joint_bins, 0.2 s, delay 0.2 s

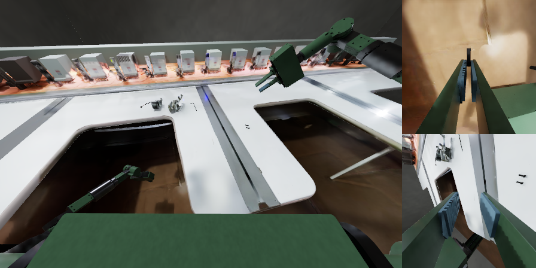R joints 18 54 -4 -54 137 86 24, 676 -284 1050, 4 68 -73, -3 -73 -69, 30. L joints 66 66 -45 -59 -47 55 -17, 519 426 308, 12 -20 -97, -1 -98 20, 7. Torso joints 544. Base. Head 0 46. Camera 138 -1 1280, 69 0 -72, 0 -100 0

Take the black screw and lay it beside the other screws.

128 128 128 128 128 128 128 89 97 121 133 112 97 152 113 0 128 128 128 128 128 128
